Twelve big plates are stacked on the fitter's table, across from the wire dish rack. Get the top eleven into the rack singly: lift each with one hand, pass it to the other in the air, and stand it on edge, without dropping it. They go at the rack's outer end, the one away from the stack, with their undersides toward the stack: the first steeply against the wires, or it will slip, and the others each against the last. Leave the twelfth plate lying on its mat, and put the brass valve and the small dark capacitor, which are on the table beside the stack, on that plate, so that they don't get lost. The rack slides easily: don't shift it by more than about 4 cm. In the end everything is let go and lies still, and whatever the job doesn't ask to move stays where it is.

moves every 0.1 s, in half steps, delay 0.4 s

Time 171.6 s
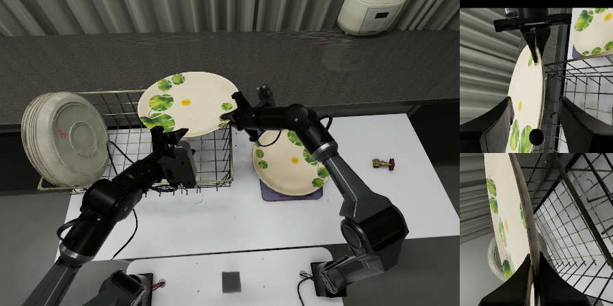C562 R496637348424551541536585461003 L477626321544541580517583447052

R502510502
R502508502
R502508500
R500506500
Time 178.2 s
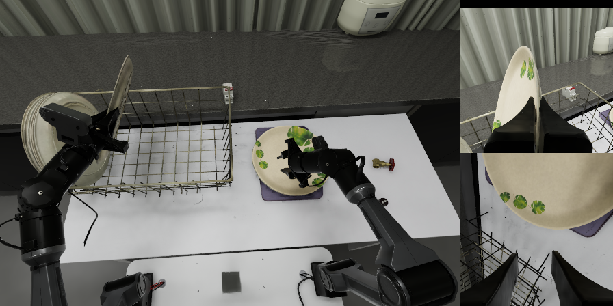C562 R544676327468587538531547418035 L434609331524516596596511474003

R556594467471514479500 L447534518488496453498
R554590466473512479500 L455532518488498455498
R554592464473514479500 L453538518488496455498
R556590465473512479500 L453544516488496455498
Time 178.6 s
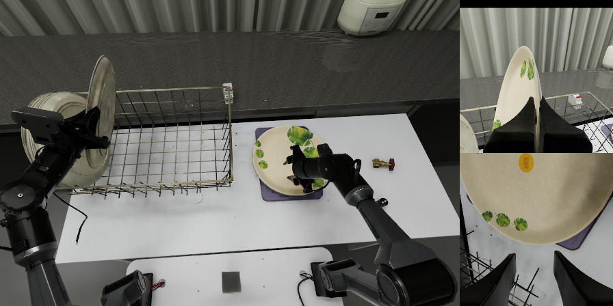C562 R550682326476591535527541413039 L424609331518514597598497482003

R554588462471512481500 L457546514488498455498
R544572466475508483500 L479534511492504462498
R538566466475506485500 L488528509494506466498
R538564466477504485500 L494526508495506468498
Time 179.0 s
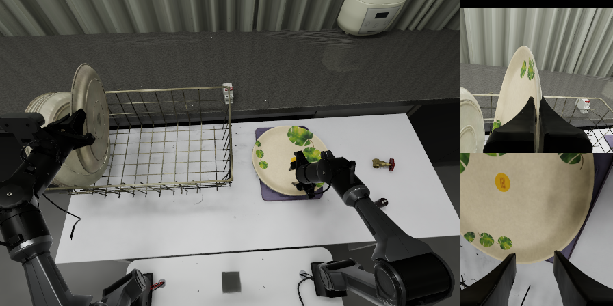C562 R556691323485594530522533408039 L412614332510518598598482493003

R538564464477504485500 L496526508495506468498
R536562464477504485500 L500526510495508468498
R532558463477502485500 L502522510497508470498
R532554465477502487500 L506520508497508472498
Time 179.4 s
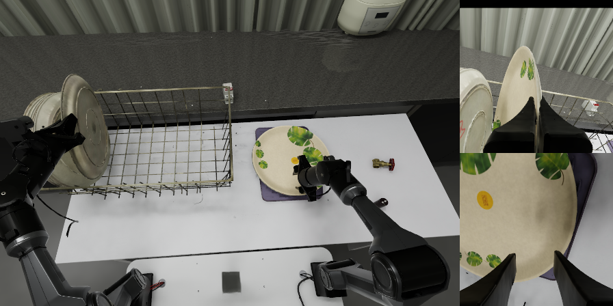C562 R560696322490596526519528406039 L405619333505522597597474500003

R530552465477500487500 L508518508499508474498
R530550463479500487500 L506516508499508474498
R530550461479500487500 L504518508499508474498
R528548461479500487500 L504516508499508476498
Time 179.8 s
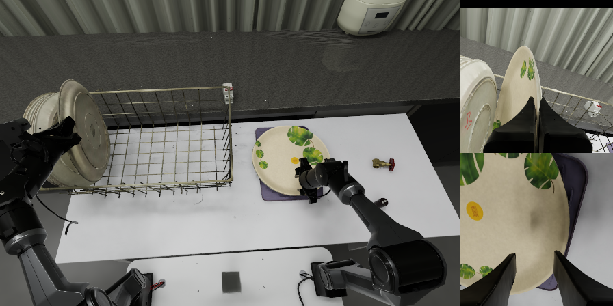C562 R562699321493597524517525405039 L402622333503524597595469504003

R526546463478500489500 L508512506499510478498
R524542465478500489500 L510510506501510480498
R522540465480498489500 L512508507501510480498
R522540465480498489500 L514506507501510482498
